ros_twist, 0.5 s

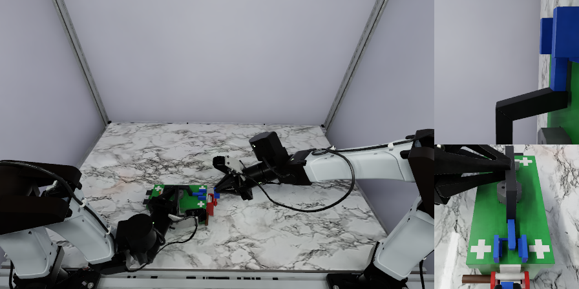R 216 -10 142, -1 86 -51, 100 0 -2, 7. L 210 117 139, 97 -25 0, 0 1 -100, 9. Camera -175 -1 643, 76 0 -65, 1 -100 1

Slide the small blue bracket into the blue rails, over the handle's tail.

right_twist: {linear: {x: 0.006, y: 0.008, z: -0.013}, angular: {x: 0.01, y: 0.00, z: -0.01}}
right_gripper: {position: 0.000}
left_twist: {linear: {x: 0.000, y: 0.000, z: 0.000}, angular: {x: 0.00, y: 0.00, z: 0.00}}
left_gripper: {position: 0.000}
